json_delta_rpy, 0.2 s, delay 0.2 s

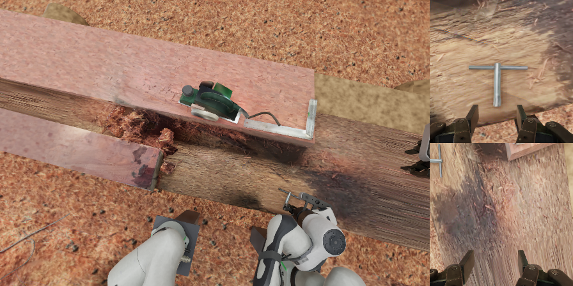R 525 -497 354, 0 0 -100, 98 -19 0, 59. L 268 -223 103, 17 -4 -98, -21 -98 0, 53. Camera 277 147 1053, 21 5 -98, 23 -97 0

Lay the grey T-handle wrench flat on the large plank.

{"left": {"position": {"x": 1.5, "y": 0.4, "z": -1.9}, "rotation": {"roll": -0.1, "pitch": 0.1, "yaw": 0.1}, "grip": 0.60}}
